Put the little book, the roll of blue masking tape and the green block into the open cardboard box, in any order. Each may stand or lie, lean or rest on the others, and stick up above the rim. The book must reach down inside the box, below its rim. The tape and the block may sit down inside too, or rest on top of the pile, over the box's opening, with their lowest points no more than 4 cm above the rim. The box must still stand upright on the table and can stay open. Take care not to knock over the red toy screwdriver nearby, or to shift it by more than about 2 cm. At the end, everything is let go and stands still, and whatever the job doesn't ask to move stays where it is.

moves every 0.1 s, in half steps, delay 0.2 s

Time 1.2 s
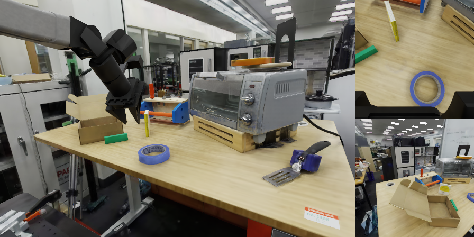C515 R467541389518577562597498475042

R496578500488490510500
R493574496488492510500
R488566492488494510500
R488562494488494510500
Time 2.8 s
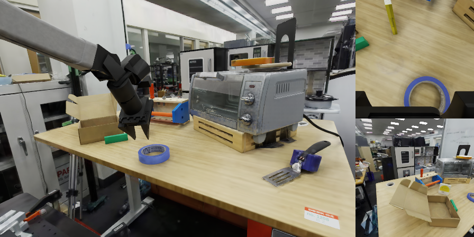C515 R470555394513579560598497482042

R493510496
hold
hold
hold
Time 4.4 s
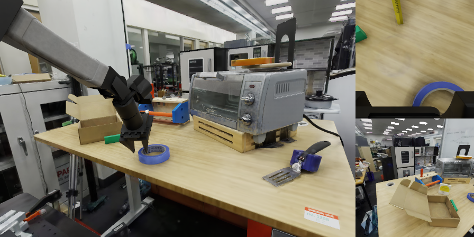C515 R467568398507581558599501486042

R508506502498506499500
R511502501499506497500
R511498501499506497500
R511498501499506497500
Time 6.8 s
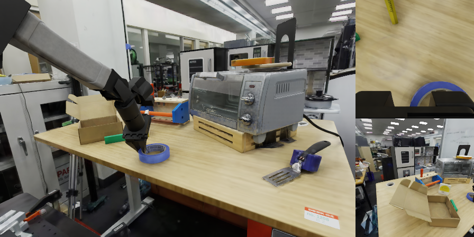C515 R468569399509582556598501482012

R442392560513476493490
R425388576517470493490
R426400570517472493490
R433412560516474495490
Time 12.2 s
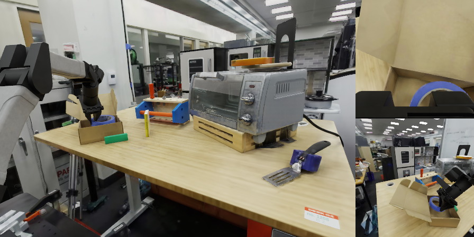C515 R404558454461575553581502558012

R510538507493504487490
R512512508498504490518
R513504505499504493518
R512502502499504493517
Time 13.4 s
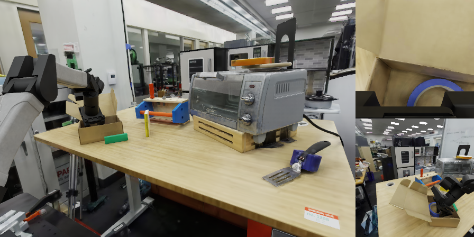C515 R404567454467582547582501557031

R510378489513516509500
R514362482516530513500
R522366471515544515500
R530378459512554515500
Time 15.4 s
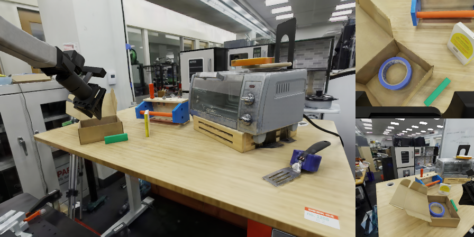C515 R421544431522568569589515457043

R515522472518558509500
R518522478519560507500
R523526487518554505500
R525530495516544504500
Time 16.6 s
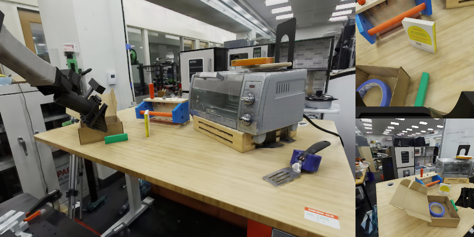C515 R427555431554560560557526422050

R519528494
R517520493
R513512493
R508508493
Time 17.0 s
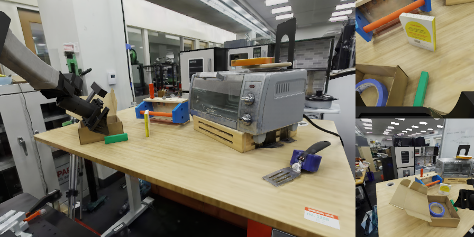C515 R428558431554561558556525421050

R509508491
R508508493
R508508493
R506510492
R502510492
R497508492
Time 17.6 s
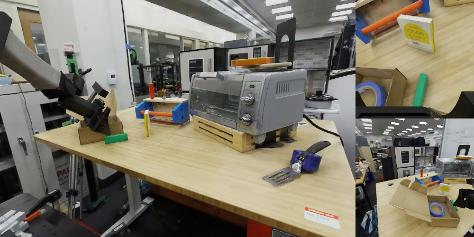C515 R430558431555560558555526421050

R496504495
hold
hold
R500496500
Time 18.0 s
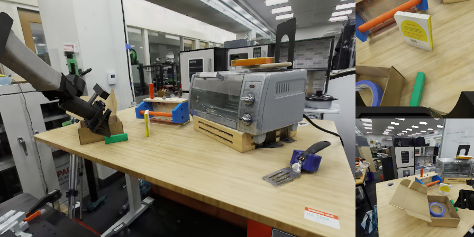C515 R430560430554561557555525421050

R500494500
R500494500
R500494500
R500494500
R500494500
R500496500
R511502506
R521510511
R528516515500502500500
R528528515
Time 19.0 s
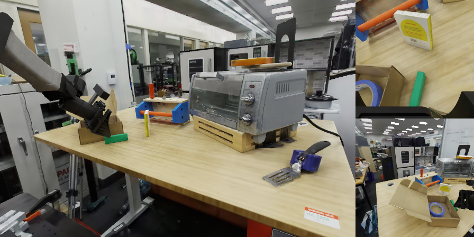C515 R430560431554561558555526421050

R521534516494500499500
R514534516492498498500
R512524520495496497500
R512516524
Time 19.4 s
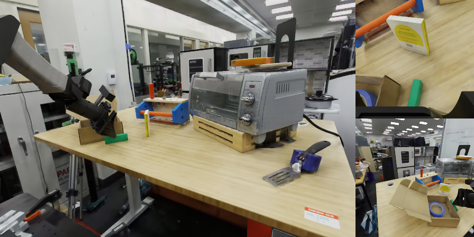C515 R435562432555561557553527419050

R514512525
R513512527
R511510526
R508504524
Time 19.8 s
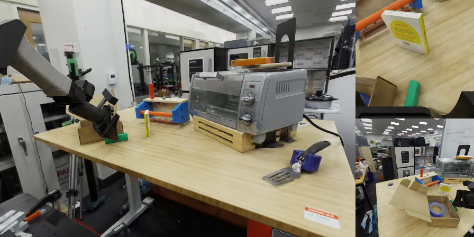C515 R436565432555562556553526419050

R504500522
R504498522
R504498522
R503500520
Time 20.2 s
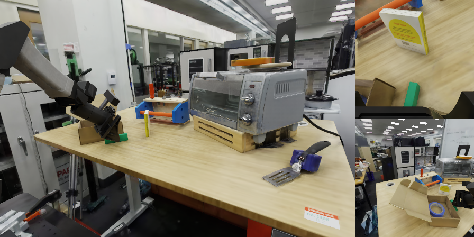C515 R437566433555562556553526419050

R502502513
R503500508
R502500505
hold
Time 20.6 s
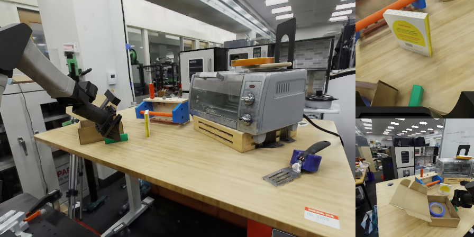C515 R437566435555562556554525420050

hold
hold
hold
R500500500500500500460
R500500500500500500460
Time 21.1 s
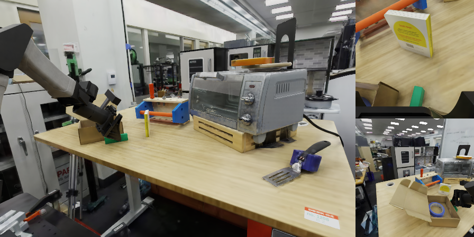C515 R438566436555562557555525420050

R500500500500500500464
R499502497500500500485
R500504496500500500487
R500504496500500500488
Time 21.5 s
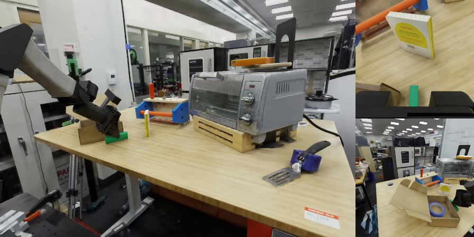C515 R438566436555561557555526420012

R500504496497500501487
R499488493
R499470493
R499426488499496497490
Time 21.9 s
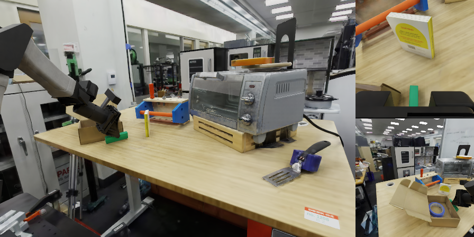C515 R438566436555561557555526420012

R499386481500492496490
R490344479502482492490
R493352501513484493490
R488342501514478489490
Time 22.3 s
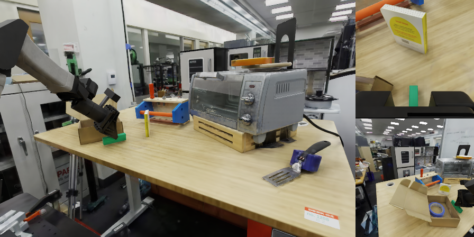C515 R437563431553567551557516419012

R466362514504470488490
R441368530496460487490
R432388562502460488490
R422430577502462488490
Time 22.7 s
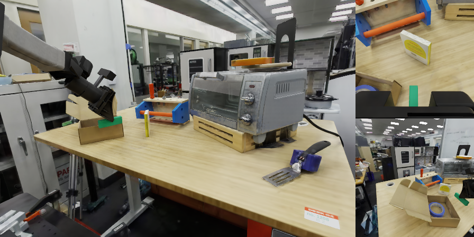C515 R436544430551566556565513425012

R425486571492466489490
R447514545488476494490
R451514547492480494490
R448502556497480494490
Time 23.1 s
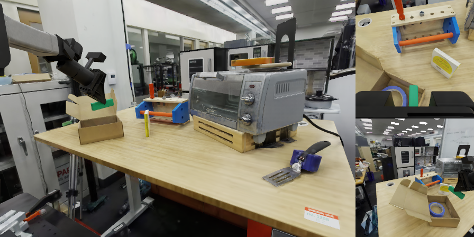C515 R426532442543563565578510438012

R436496571499478493490
R446500548498480495490
R452510540498482495490
R460512538498484495490
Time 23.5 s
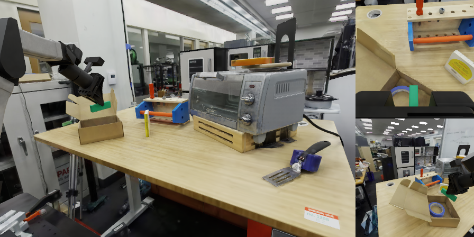C515 R419535451539564566584506446012

R461510541500486496490
R457512534500486496490
R459510526499488497490
R467504521499490497490
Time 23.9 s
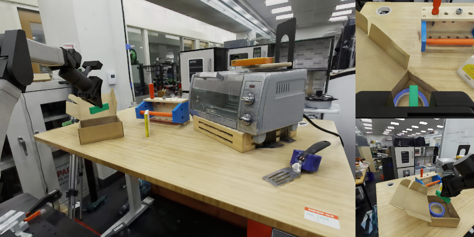C515 R415538457536564568587503451012

R471500517501492498490
R476502512501494498490
R476506512501494498490
R475508514501494498490
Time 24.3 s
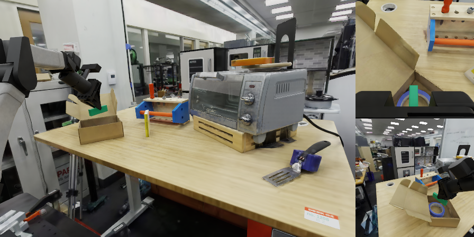C515 R412541460535564569589502454012

R475508514503494499490
R476504512503494499490
R478498509503494499490
R479500505
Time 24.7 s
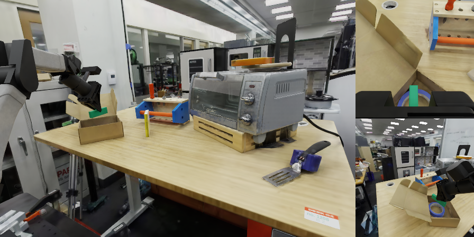C515 R412543461534564569589501455012

R479500505
R480500503
R478500502
R480502503
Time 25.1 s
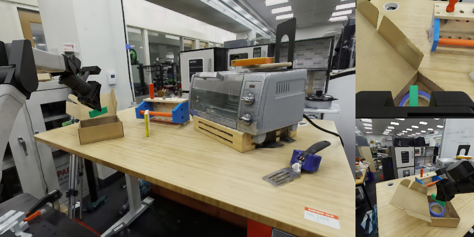C515 R411543462534563569590501455012

R483500502
R489502503
R497502501
hold
hold
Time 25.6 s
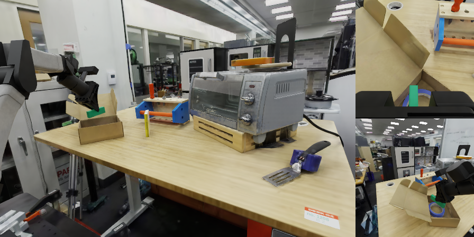C515 R409543462533564570590501457012

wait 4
R498512504
R497526505
R497558501496500500490
R497596492489500499490
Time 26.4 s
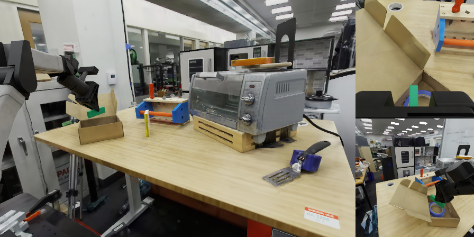C515 R408542463532562572590502457012

R499596484487500500490
R500592482487500500490
R499582484489500499490
R503588477485500499490
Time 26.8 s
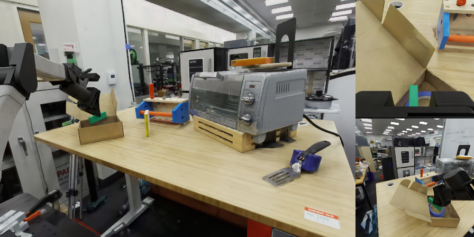C515 R408550465532560573590503457012

R506594467479502498490
R506590463477502497522
R509586462474502498522
R507558474483502498519
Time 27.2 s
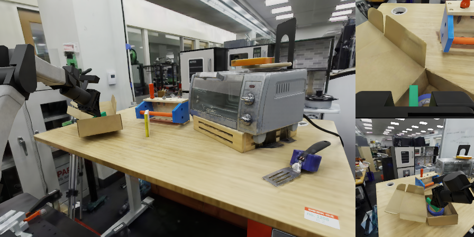C515 R407553467532558575591505458013

R505532482491502500500
R506522485493502501500
R506522485493502501500
R504496488
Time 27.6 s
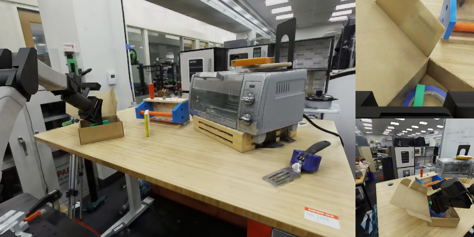C515 R408560464532563571591501458034

R502472492497500501500
R503426495504498500500
R504378502514494498500
R514338489529486497500
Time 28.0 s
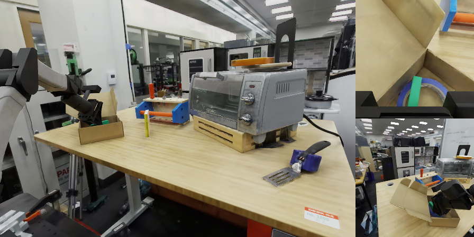C515 R408563461533567567591498458034

R512344495532486499500
R526330475536480496500
R549372462532480494500
R565416444524478492500
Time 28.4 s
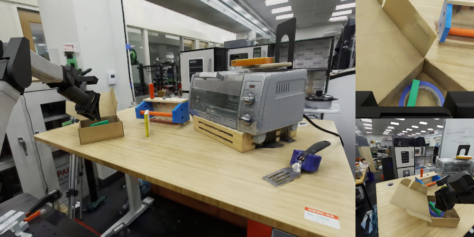C515 R408549460529561574593501463034

R569444441518478491500
R568462443515478492500
R564466446518476491500
R564466446520476492500
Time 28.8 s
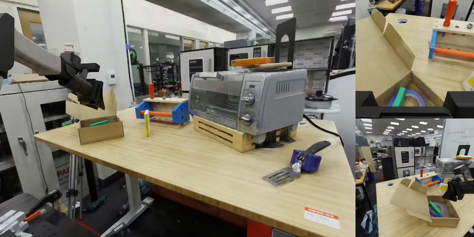C515 R418539453524550583595503470034

R544464460514482494500
R543468464514482494512
R549470467519480494512
R562478455521478495506
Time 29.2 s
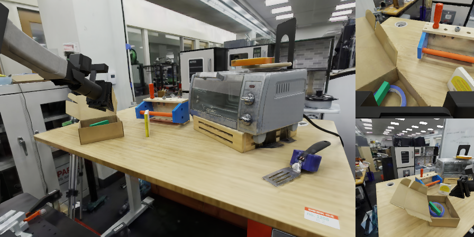C515 R429540445519544588597502478036

R550476465516484495500
R545478469514482494511
R548478473519480494511
R558482467521476495506
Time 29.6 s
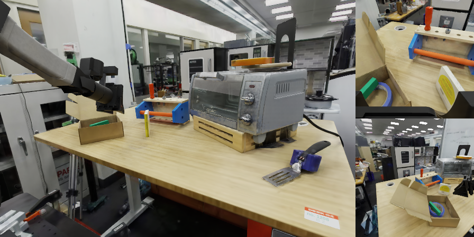C515 R440542440514538591599503484049

R549480471516484495500
R544484480516480495511
R546490485516478495511
R557506485516476495506
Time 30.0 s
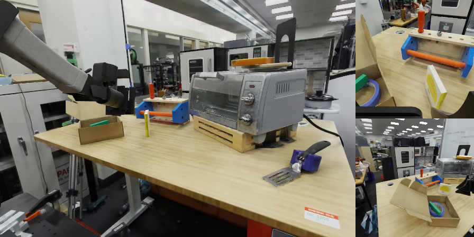C515 R450543436509531595599503490061

R549522485507482499500
R533534497504482502500
R523526512506482501500
R526516520510484498500
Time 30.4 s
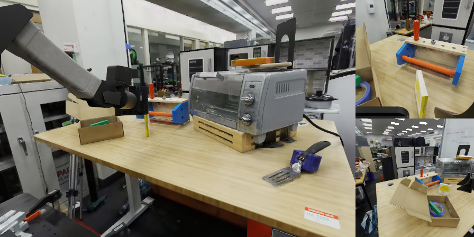C515 R460543434502522597600502497070

R535502520508488497500
R535484523512490495500
R527468521513494493500
R518470523510496494500
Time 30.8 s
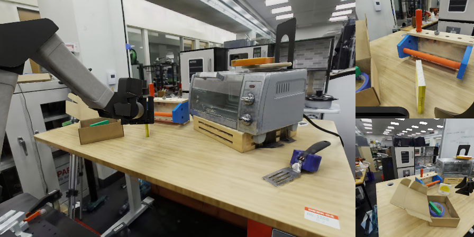C515 R463551435495522597600505504070

R512474524507498495500
R513474527507498495500
R510476528507498495500
R509476530507500495500
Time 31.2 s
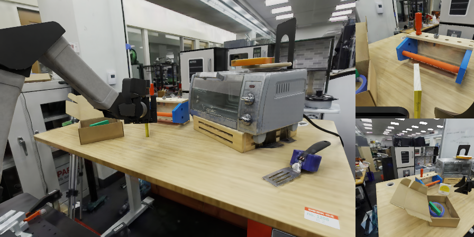C515 R465550437493520598600504506070

R508478529507500495500
R505476525507500495500
R505476521507500495500
R509474518507500495500
